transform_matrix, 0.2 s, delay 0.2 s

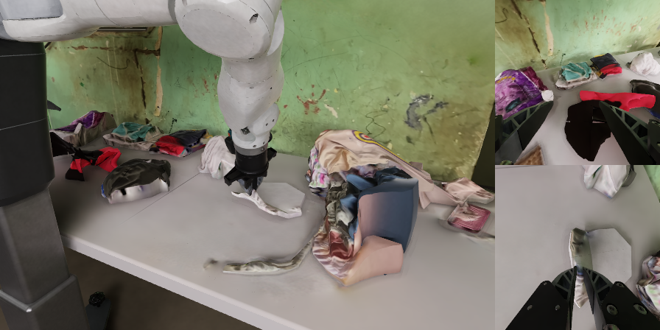R 337 -355 65, 35 16 -92, 87 -41 26, 9. L 355 411 199, 76 -28 -58, -35 -94 -2, 80. Camera -315 -665 442, 82 41 -39, 45 -89 0
right matrix: 0.340 0.873 0.349 0.337 0.896 -0.413 0.160 -0.355 0.284 0.258 -0.923 0.065; gripper: 0.009
left matrix: 0.539 -0.352 0.765 0.355 -0.217 -0.936 -0.277 0.411 0.813 -0.017 -0.581 0.199; gripper: 0.080

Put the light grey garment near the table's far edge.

right matrix: 0.341 0.865 0.369 0.362 0.892 -0.421 0.163 -0.353 0.296 0.274 -0.915 0.160; gripper: 0.000
